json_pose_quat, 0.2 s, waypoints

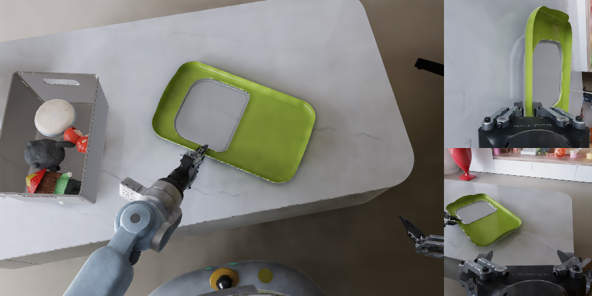R 195 -385 242, 78 23 -59, 27 -96 -1, 104. L 444 -17 14, 62 -52 -58, 49 -32 81, 14. Camera 117 2 1016, 31 -6 -95, -19 -98 0
{"right": {"position": [0.195, -0.385, 0.242], "rotation": [0.068, -0.883, -0.119, -0.448], "gripper": 0.104}, "left": {"position": [0.444, -0.017, 0.014], "rotation": [0.422, 0.791, 0.404, 0.179], "gripper": 0.014}}

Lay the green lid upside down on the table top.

{"right": {"rotation": [0.067, -0.884, -0.120, -0.447]}, "left": {"position": [0.448, -0.017, 0.017], "rotation": [0.423, 0.789, 0.406, 0.182], "gripper": 0.000}}
